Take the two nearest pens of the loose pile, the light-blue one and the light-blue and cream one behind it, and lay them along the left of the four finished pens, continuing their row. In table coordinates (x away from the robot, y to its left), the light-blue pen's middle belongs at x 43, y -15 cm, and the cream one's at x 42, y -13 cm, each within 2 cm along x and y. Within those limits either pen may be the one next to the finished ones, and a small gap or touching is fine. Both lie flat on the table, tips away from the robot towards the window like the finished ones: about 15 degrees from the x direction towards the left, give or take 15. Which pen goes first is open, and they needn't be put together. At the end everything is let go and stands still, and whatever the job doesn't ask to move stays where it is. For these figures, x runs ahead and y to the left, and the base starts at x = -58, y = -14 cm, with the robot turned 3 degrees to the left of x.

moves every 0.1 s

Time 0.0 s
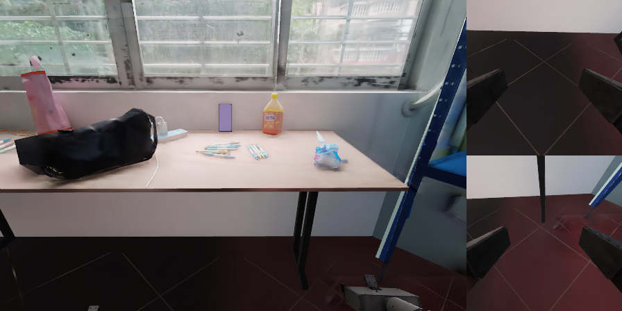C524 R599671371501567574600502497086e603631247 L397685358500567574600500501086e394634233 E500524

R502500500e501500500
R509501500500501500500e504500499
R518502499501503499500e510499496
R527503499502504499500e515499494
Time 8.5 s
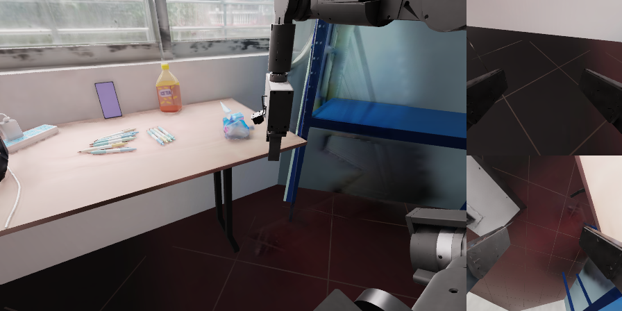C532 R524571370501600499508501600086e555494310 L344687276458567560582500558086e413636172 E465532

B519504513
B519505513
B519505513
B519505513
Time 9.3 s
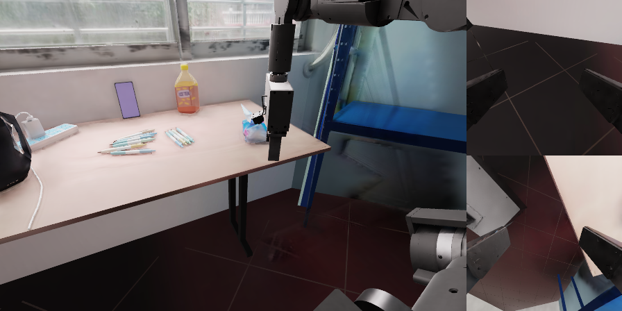C531 R524570372501600499508501600086e556493313 L345686277457567560581500558086e414635173 E465532

B519504513
B519504512
B519504512
B519504513
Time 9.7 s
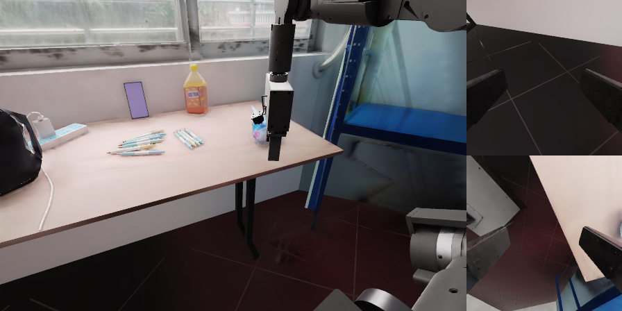C532 R523570373501600499507501600086e555493314 L344686278457567560581500558086e414635174 E465532

B519504513
B519505513
B519505513
B519505513
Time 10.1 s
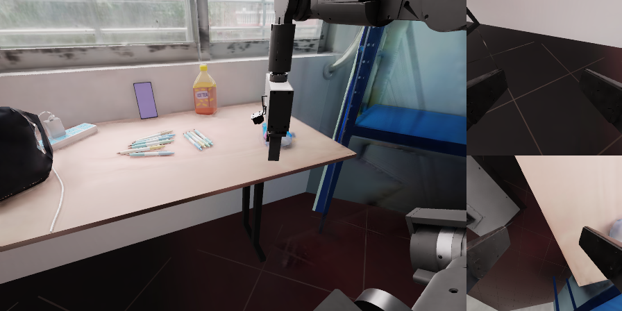C532 R524570372501600499508501600086e556493313 L344686278457567560581500558086e413635174 E465532

B519504513
B519504513
B519504513
B519504513
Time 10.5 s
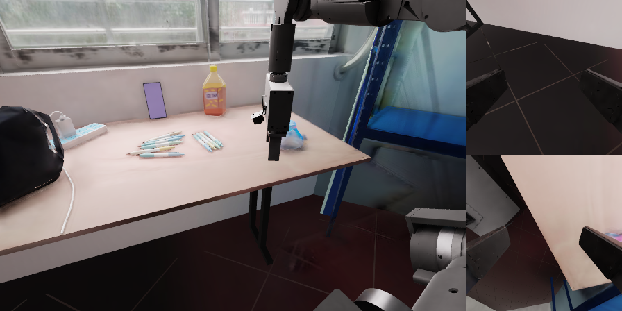C532 R523573375501600499508501600086e555497316 L344689280457567560581500558086e413639176 E465532

B520504513
B520504513
B520504513
B519504513
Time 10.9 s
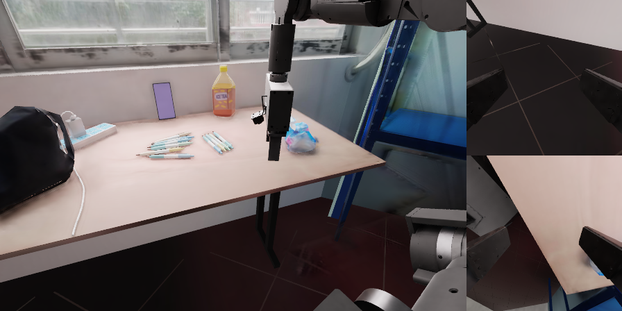C532 R522571372501600499507501600086e554494313 L343687276457567560581500559086e413636173 E465532

B519504513
B519504513
B519504513
B519504513
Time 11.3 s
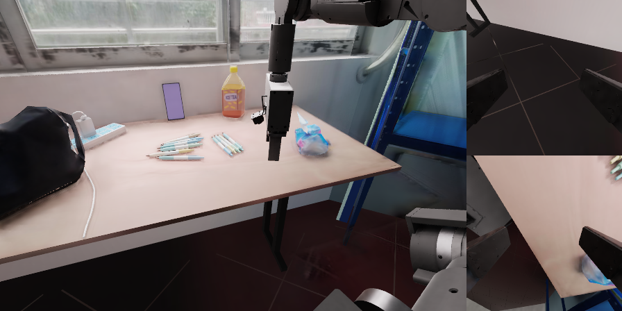C532 R523570373501600499507501600086e555493314 L345686278457567560581500559086e414635174 E465532

B519504512
B519504512
B519504513
B519504513
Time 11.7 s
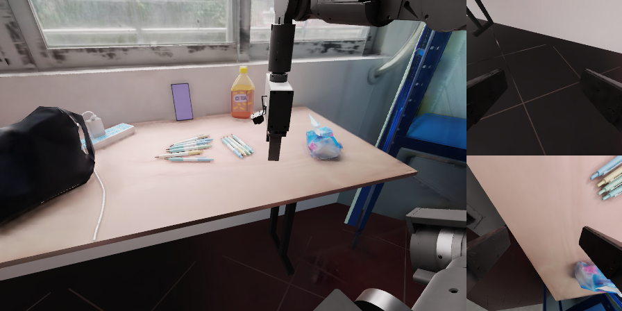C532 R524571372501600499507501600086e556494313 L346687276457567560581500559086e416636172 E465532

B519504513
B519504513
B519505513
B519505513
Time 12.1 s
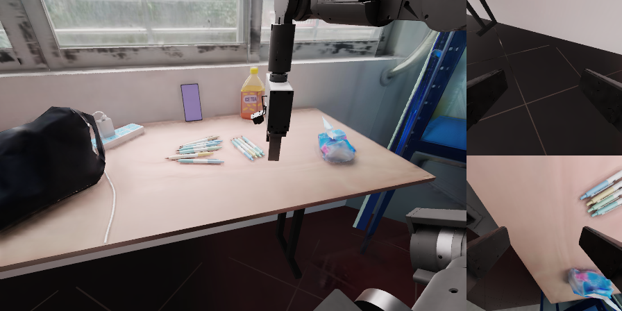C532 R523570371501600499508501600086e554493312 L343686277457567560582500558086e412635173 E465532

B520504513
B520504513
B520504513
B519504513
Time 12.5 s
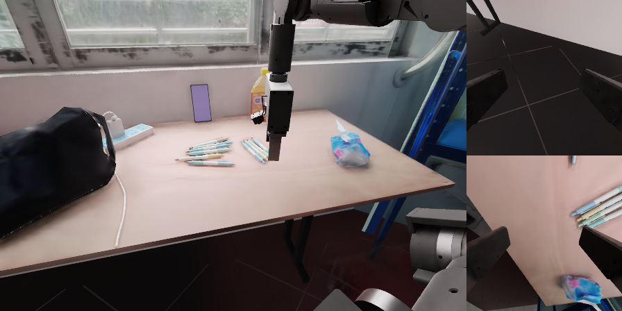C531 R525569376501600499507501600086e558492317 L347685280457567560581500559086e417634176 E465532

B519504513
B519504513
B519504513
B519504513
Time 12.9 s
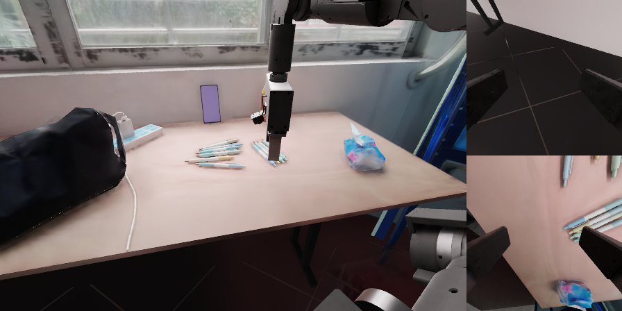C531 R520569372501600499507501600086e552493313 L341686276457567560581500558086e411635173 E465532

B519504513
B519504513
B519504513
B519504513
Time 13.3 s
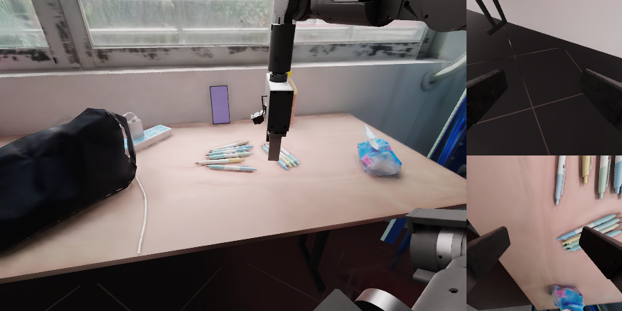C532 R522572372501600499507501600086e554495313 L343688277457567560581500558086e412637173 E465532

B519504513
B519504513
B519504513
B519504513
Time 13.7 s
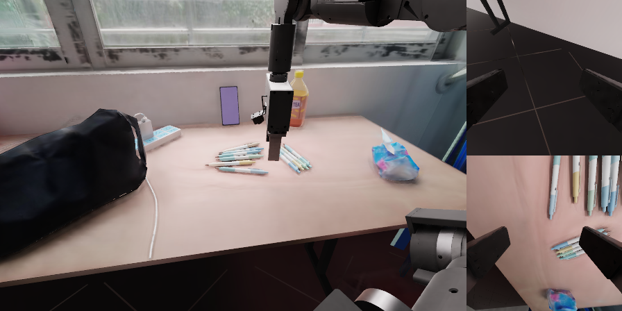C532 R524571371501600499508501600086e556494313 L345687277457567560581500558086e414636173 E465532

B520504513
B520504513
B520504513
B519504513
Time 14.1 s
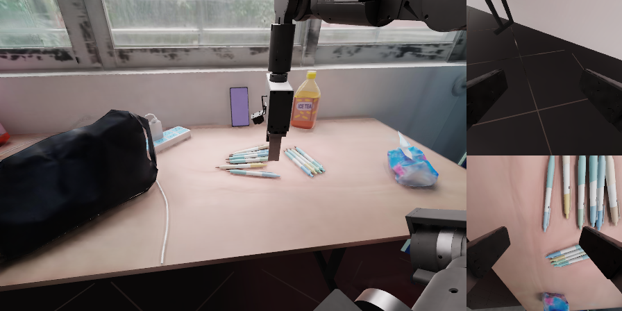C532 R521567372501600499507501600086e553490313 L342683277457567560581500558086e411632173 E465532

B519504513
B519504513
B519504512
B519504513
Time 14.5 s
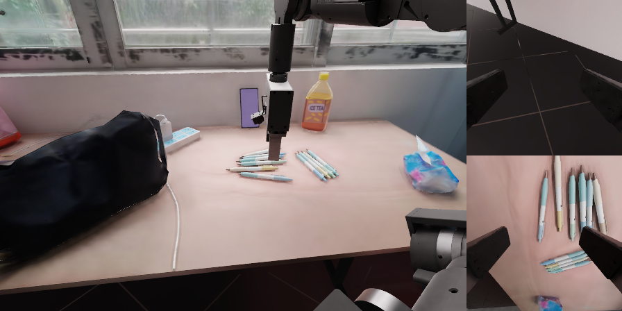C532 R527573374501600499508501600086e559497315 L348690279457567560581500558086e417639175 E465532

B519504513
B514503509
B510502506
B505501503
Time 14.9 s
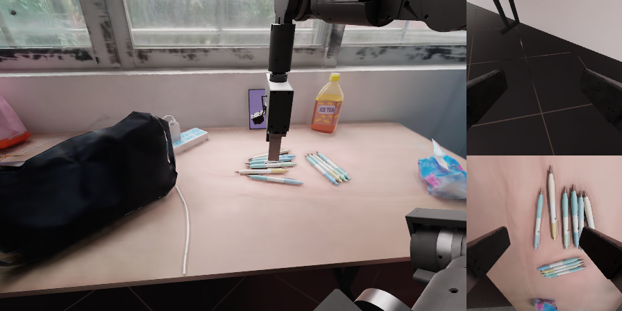C531 R525573373501600499508501600086e557496314 L346689279457567560582500558086e414638175 E465532

hold
hold
hold
hold
R501505498500501499460
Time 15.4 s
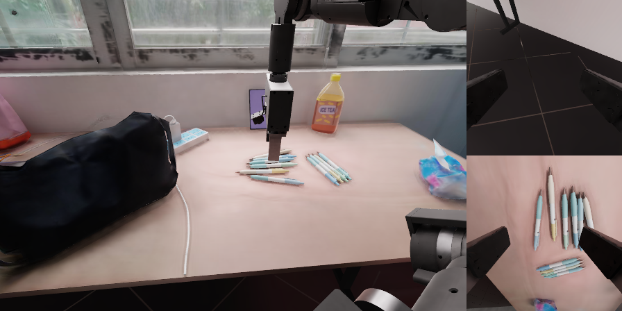C531 R526573373501600499509501600075e557496313 L346689279457567560582500558086e414638175 E465532

R502511496500503499460
R503513496500504500460
R503512496500503500469
R502511497500503500486
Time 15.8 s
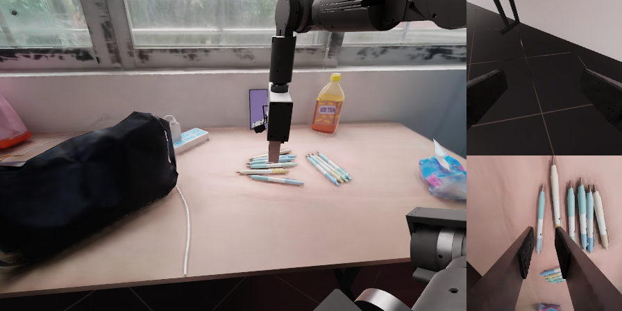C531 R527578371501600499513501599023e557495312 L346689279457567560582500558086e414638175 E465532

R502510497
R502509497500502500500
R501508498
R501508498500502500500
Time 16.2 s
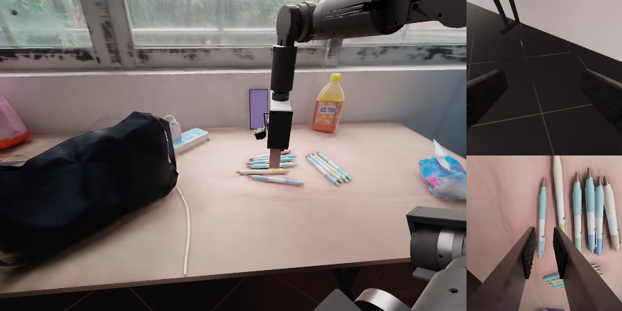C531 R527582370501600499516501599020e557495311 L346689279457567560582500558086e414638175 E465532

R501507498
R501506499
R501506499501501500500
R501506499
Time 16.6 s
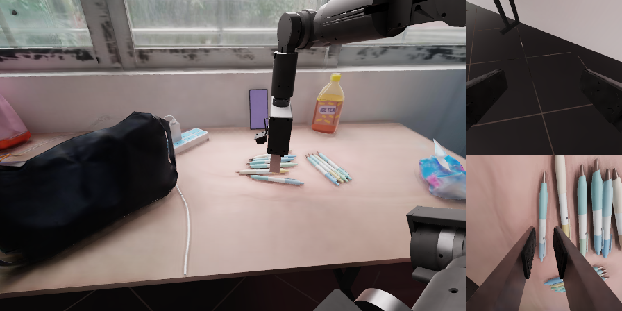C531 R528585369501600500518500598020e557495310 L346689279457567560582500558086e414638175 E465532

R501504499500501500500
R501504499
R500504499
R500504499500501500500
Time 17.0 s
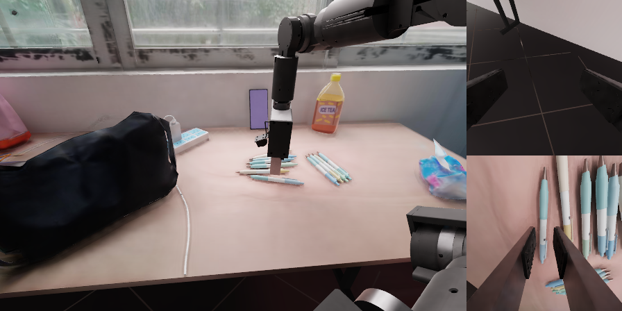C531 R528586369501600500519500598020e557495310 L346689279457567560582500558086e414638175 E465532

R501503499
R501503499
R500503500500501500500
R500503500
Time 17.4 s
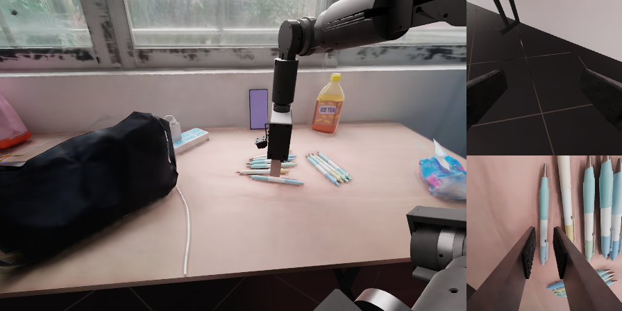C531 R528588369501600500520500598020e557495310 L346689279457567560582500558086e414638175 E465532

R500503499
R500502499
R500502500
R500502500
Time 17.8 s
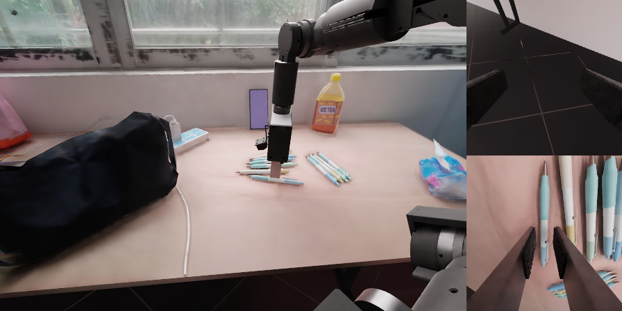C531 R528588368501600500520500598020e557495310 L346689279457567560582500558086e414638175 E465532

R500503500
R500503500
R500503500
hold
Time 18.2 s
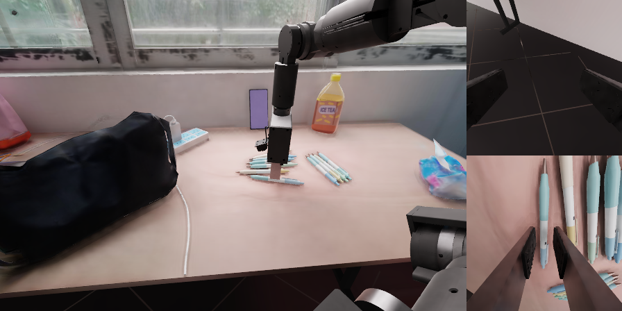C531 R528589368501600500520500598020e557495310 L346689279457567560582500558086e414638175 E465532

hold
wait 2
R500501499500501500500
R500502499
R500502500
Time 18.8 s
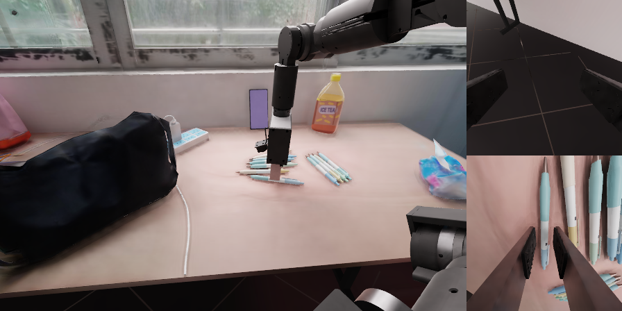C531 R528590368501600500521500598020e557495310 L346689279457567560582500558086e414638175 E465532

R500503500
R500503499
R500503499
R500503500
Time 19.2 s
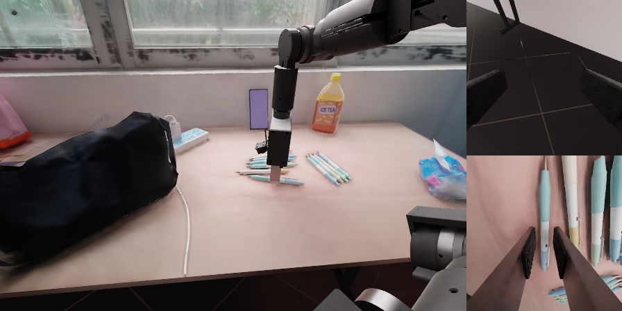C531 R528591368501600500521500598020e557495310 L346689279457567560582500558086e414638175 E465532

R500503500
R500503500
R500503500
R500503500
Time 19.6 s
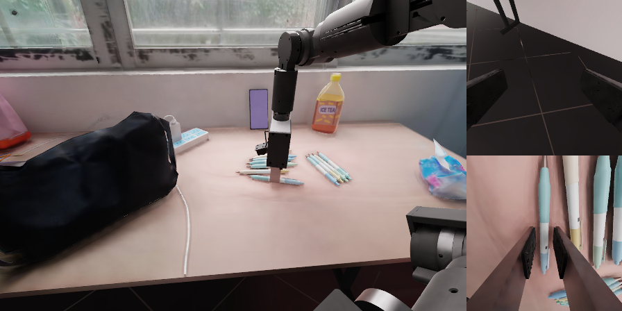C531 R529592368501600500521500598020e557495310 L346689279457567560582500558086e414638175 E465532

R500503500
R500502500
R500503499
R500503499
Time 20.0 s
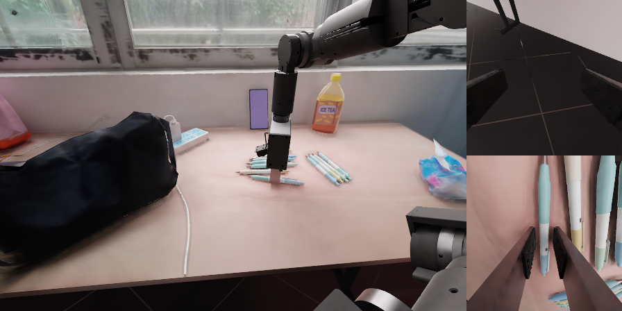C531 R529593368501600500521500598020e556495310 L346689279457567560582500558086e414638175 E465532

R500503500
R500503500
R500502500
R500503500
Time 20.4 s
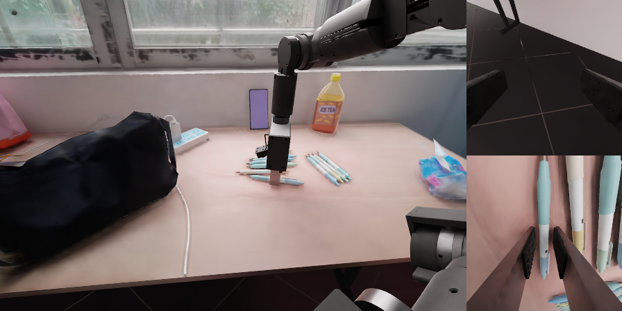C531 R529594368501600500521500598020e556495311 L346689279457567560582500558086e414638175 E465532

R500503500
R500503500
R500500500
R500500500
R500500500
R500499500
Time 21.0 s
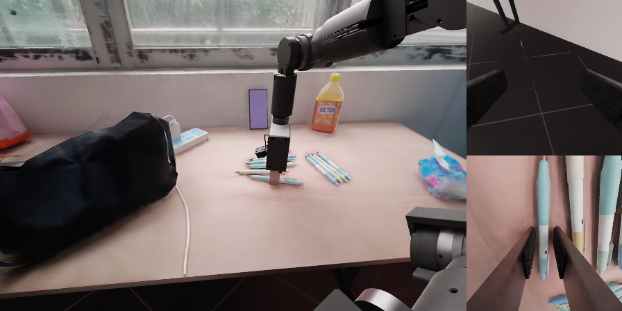C531 R528594368501600500521500598020e556495311 L346689279457567560582500558086e414638175 E465532

R500499499
hold
R501500500500500500488
R501500500500500500488
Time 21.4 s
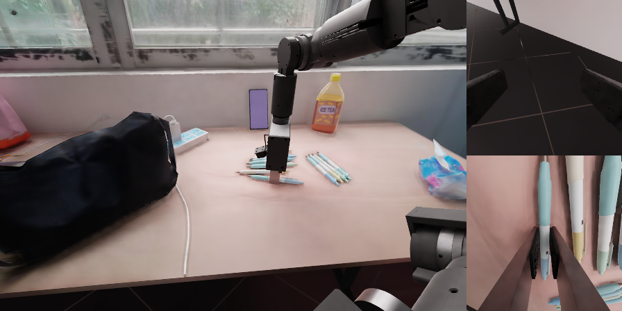C531 R528594368501600500521500598011e556495311 L346689279457567560582500558086e414638175 E465532

hold
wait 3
R500490500
R500480500
R506482503500507500500
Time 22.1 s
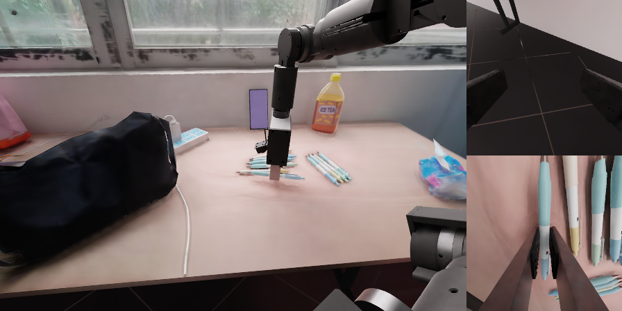C531 R529590368501600499523501597010e557495310 L346689279457567560582500558086e414638175 E465532

R512487505500513500500
R513492505500514500500
R513496504500514500500
R510498503500510500500
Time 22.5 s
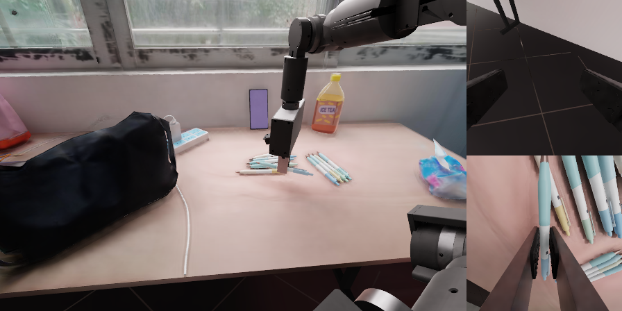C531 R534586370501600500542500591010e558494309 L346689279457567560582500558086e414638175 E465532

R509498504500510501500
R511498505500513500500
R509499503500509500500
R509499503500509500500
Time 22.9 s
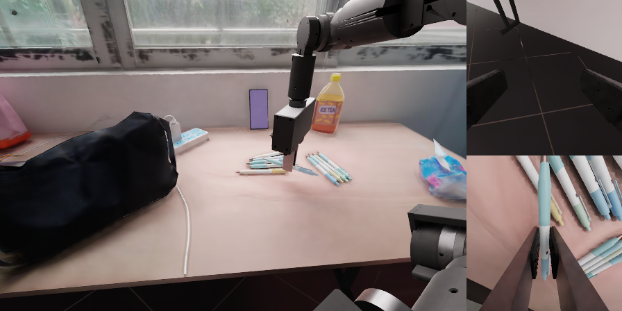C531 R538586372501600499555500583010e559494309 L346689279457567560582500558086e414638175 E465532

R512499504500513500500
R509499504500510500500
R509500504500510500500
R512500504500513500500
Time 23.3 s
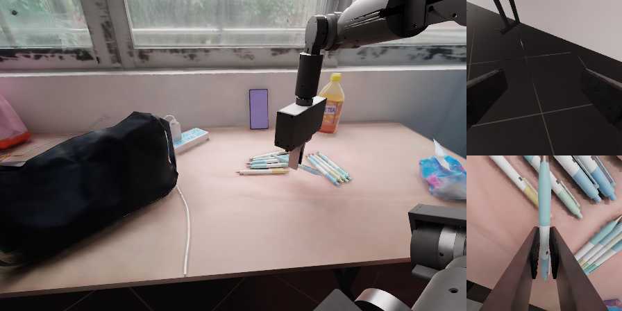C531 R543586373501600499569500572010e559494310 L346689279457567560582500558086e414638175 E465532

R509499503500509500500
R509500503500509500500
R511501504500513500500
R509500504500510500500
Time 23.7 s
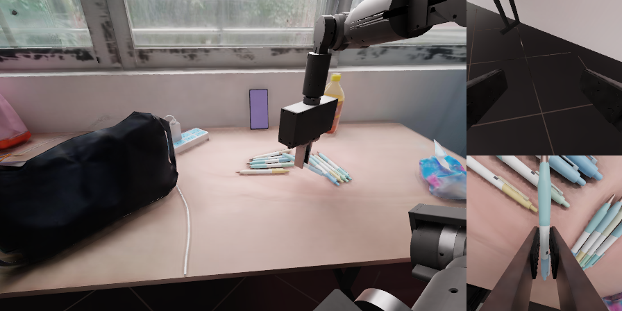C531 R547586375501600499580500560010e560494310 L346689279457567560582500558086e414638175 E465532

R508500503500508500500
R509501503500510500500
R509501504500510500500
R506501502500506500500
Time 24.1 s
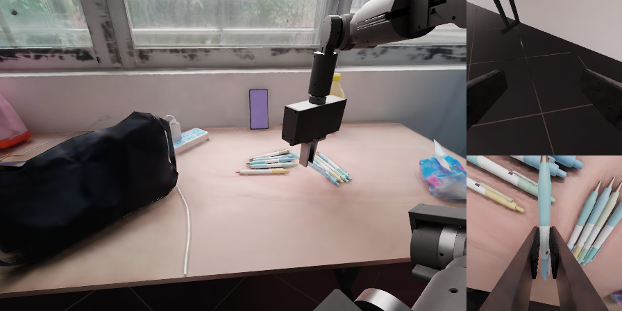C531 R550586376501600499587499549010e560495311 L346689279457567560582500558086e414638175 E465532

R505501502500505500500
R506501502500507500500
R506501502500507500500
R506501502500506500500
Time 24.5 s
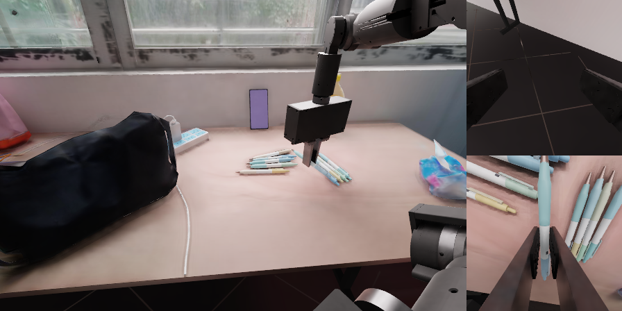C531 R553586377501600499591499541010e561495311 L346689279457567560582500558086e414638175 E465532

R505501502500506500500
R504502502500505500500
R504502502500504500500
R504502501500503501500
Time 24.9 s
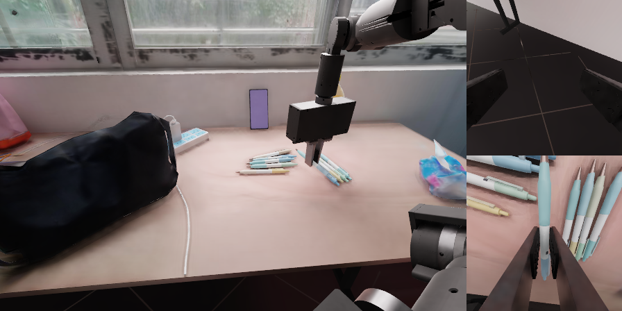C531 R555587377501600499594500534010e561495312 L346689279457567560582500558086e414638175 E465532

R503502501500503501500
R503502501500503500500
R502502501500503500500
R502501501500503500500
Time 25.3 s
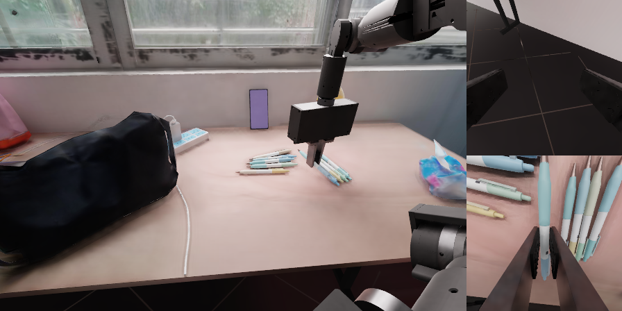C531 R556587378500600499595500530010e561495313 L346689279457567560582500558086e414638175 E465532

R502501501
R502502501500502500500
R503502501500503500500
R502501501
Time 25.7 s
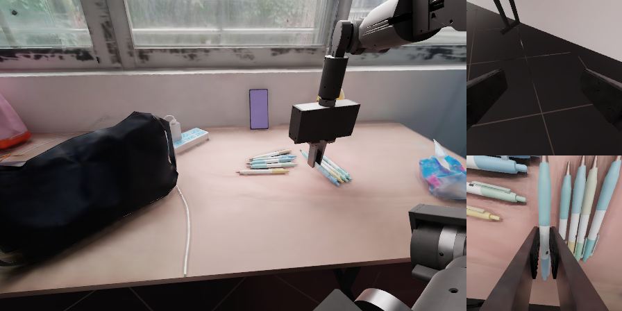C531 R557588378500600499596500527010e561495313 L346689279457567560582500558086e414638175 E465532

R501502501
R500503500
R500503500
R500503500
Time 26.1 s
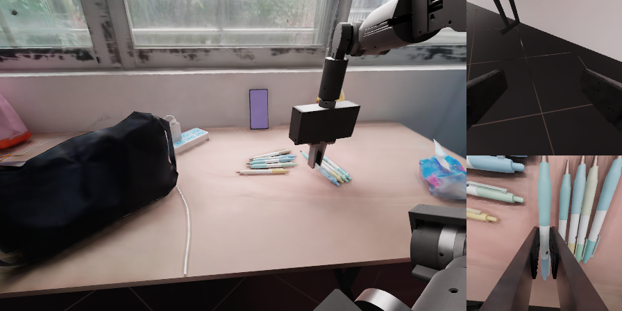C531 R557589378500600499596500526010e561495313 L346689279457567560582500558086e414638175 E465532

R500502500
hold
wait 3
R502502500500501500500
R503503500501502500500
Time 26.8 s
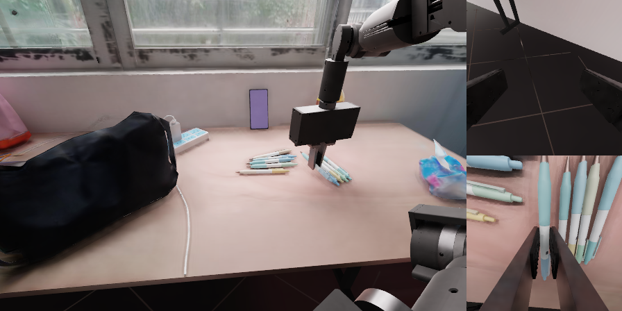C531 R557590378500600499597500526010e561495313 L346689279457567560582500558086e414638175 E465532

R502502499
R501503500
R500503500
R500503500
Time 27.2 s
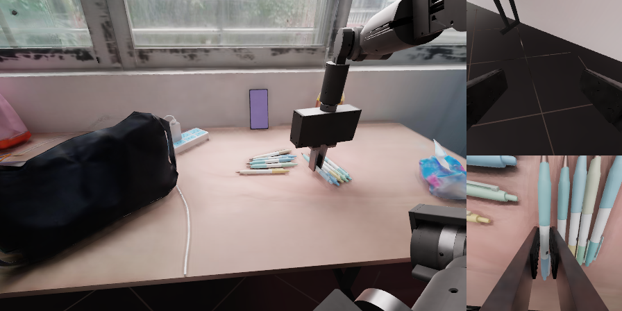C531 R558591378500600500597500525010e561495313 L346689279457567560582500558086e414638175 E465532

R500503500
R500503500
R500503500
R500502500
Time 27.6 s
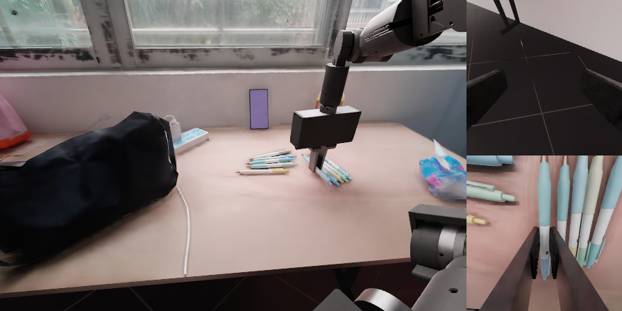C531 R558592378500600500597500524010e561495313 L346689279457567560582500558086e414638175 E465532

R500502500
R500503500
R500503500
R500503500
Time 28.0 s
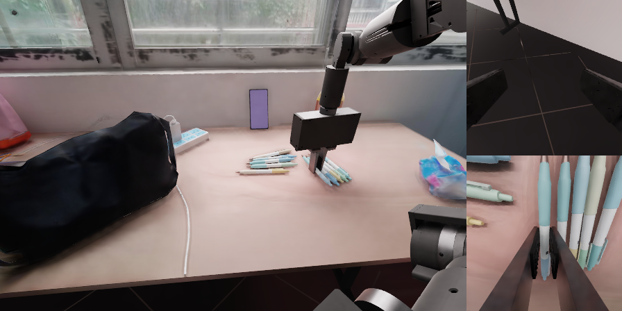C531 R558593378501600500597499524010e561495313 L346689279457567560582500558086e414638175 E465532

R500503500
R500502500
R500502500
R500501500500500500504
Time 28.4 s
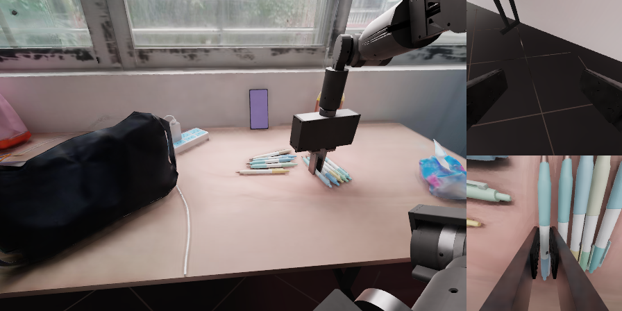C531 R558594378501600500597499524011e561496314 L346689279457567560582500558086e414638175 E465532

hold
hold
hold
hold
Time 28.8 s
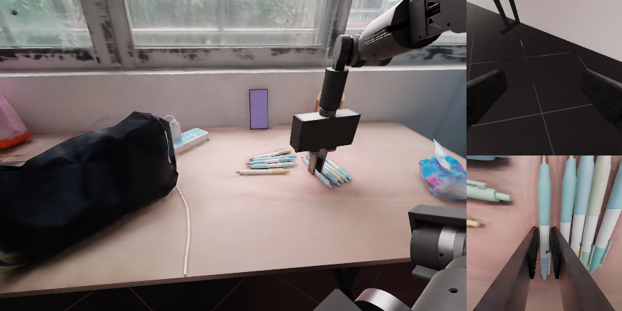C531 R558594378501600500597499524013e561495314 L346689279457567560582500558086e414638175 E465532

hold
R500491500
R500482501
R494483500500493500500
